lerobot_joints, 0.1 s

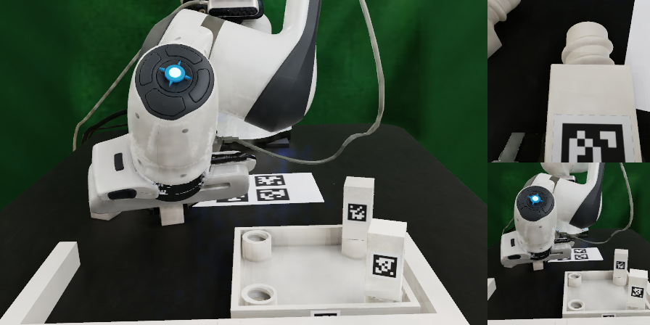R joints 24 41 -32 -126 6 120 17, 365 -115 20, -69 -15 -71, -22 98 0, 30. Camera 991 -19 283, -95 1 -31, 2 100 -3
{"j1.pos": 24.2, "j2.pos": 41.2, "j3.pos": -32.2, "j4.pos": -126.2, "j5.pos": 6.4, "j6.pos": 120.0, "j7.pos": 17.2, "grip.pos": 37}

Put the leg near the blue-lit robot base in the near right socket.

{"j1.pos": 24.5, "j2.pos": 40.5, "j3.pos": -32.5, "j4.pos": -126.3, "j5.pos": 6.0, "j6.pos": 119.1, "j7.pos": 17.2, "grip.pos": 0}
